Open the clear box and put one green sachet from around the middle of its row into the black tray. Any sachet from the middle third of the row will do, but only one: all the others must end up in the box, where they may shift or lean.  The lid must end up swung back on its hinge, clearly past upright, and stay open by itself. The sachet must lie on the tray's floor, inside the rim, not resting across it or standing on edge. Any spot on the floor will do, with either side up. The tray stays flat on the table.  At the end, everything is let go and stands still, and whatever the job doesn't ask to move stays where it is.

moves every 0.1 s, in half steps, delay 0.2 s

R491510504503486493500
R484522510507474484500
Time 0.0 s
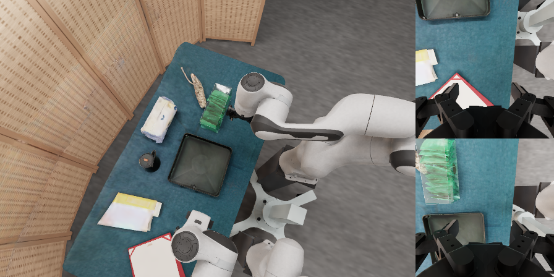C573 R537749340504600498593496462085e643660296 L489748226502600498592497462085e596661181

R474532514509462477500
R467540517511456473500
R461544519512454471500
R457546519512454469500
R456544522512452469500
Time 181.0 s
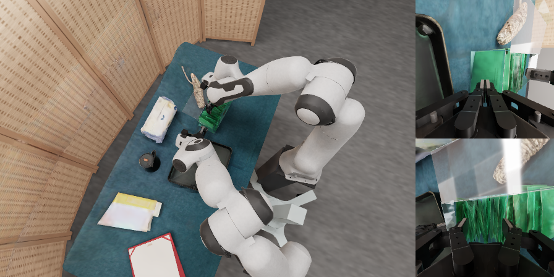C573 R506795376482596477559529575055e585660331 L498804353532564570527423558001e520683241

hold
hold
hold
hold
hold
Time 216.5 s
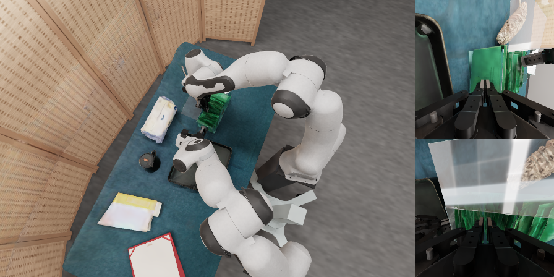C573 R498795376516592465546524586005e571671341 L498804353532564570527423558001e520683241

R507468492
R505470495
R503478495
R503490497
hold
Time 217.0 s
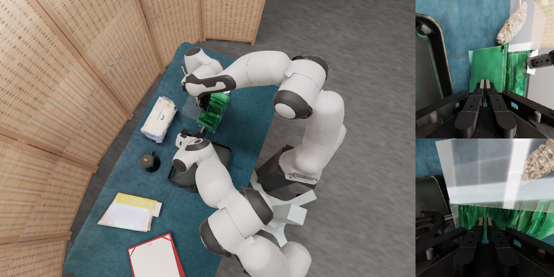C573 R499792375516592465545525586005e572670340 L498804353532564570527423558001e520683241

R502506498
R502508498
R502508498
R500508498
R500508498
R498506498
R498506500
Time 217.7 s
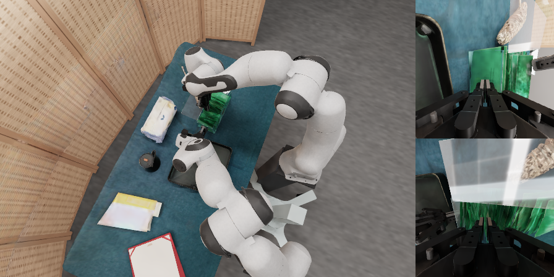C573 R499790375517592465544525586005e573669339 L498804353532564570527423558001e520683241

R498504500
R497502503
R497502503
R497500503
R497500503
R497500503
R497500503
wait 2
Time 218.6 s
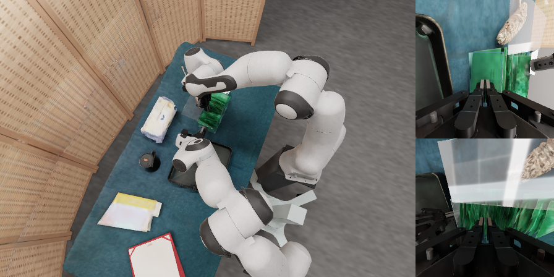C573 R499791375517592465544525586005e573669339 L498804353532564570527423558001e520683241

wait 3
R500492502
R501482504
R503474505
R504464507
R505466505
R509472502
R510478500
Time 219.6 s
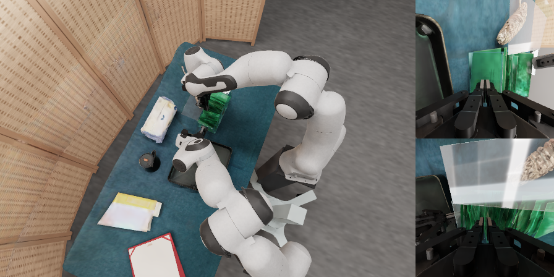C573 R498790376516593466544524586005e573669339 L498804353532564570527423558001e520683241

R512482499
R512484499
R512484499
R510484500
R506488501
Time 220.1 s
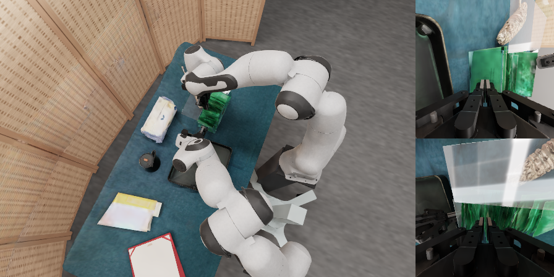C573 R498788376516593466544524586005e573669339 L498804353532564570527423558001e520683241

R504492499
hold
hold
hold
hold
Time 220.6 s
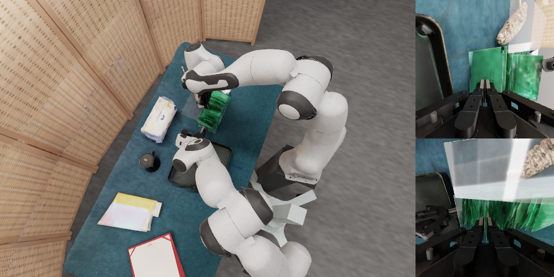C573 R499786376517592465544525586005e574668338 L498804353532564570527423558001e520683241

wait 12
R502508498500502500514
R503514495500502500507
R505516493500502500506
R505518493
R503518493
R501520494
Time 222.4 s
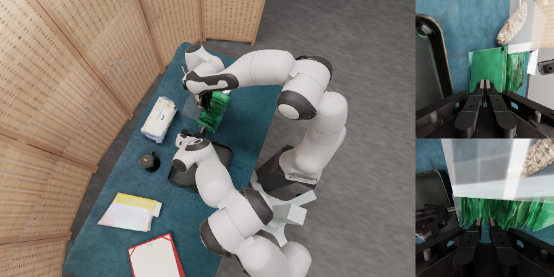C573 R501788375518592464545525586012e574668338 L498804353532564570527423558001e520683241

R497516497
R496512499
R494506499
R492504502
R490502502
